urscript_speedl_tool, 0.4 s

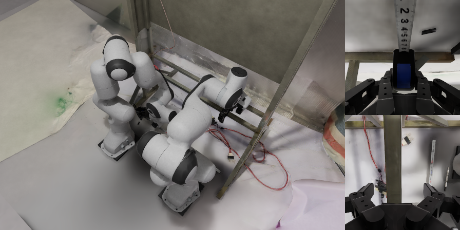R 280 1056 746, 2 100 3, -63 3 -78, 85. L -208 1301 955, -64 55 53, -64 0 -77, 31. Camera 1383, 0 82 58, 100 0 0

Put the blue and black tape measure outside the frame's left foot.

speedl(in_tool([0.000, 0.000, 0.000, 0.00, 0.00, 0.00]), a=5) # right
rq_move(0) # right
speedl(in_tool([0.002, 0.002, 0.000, -0.01, 0.00, 0.00]), a=5) # left
rq_move(253) # left
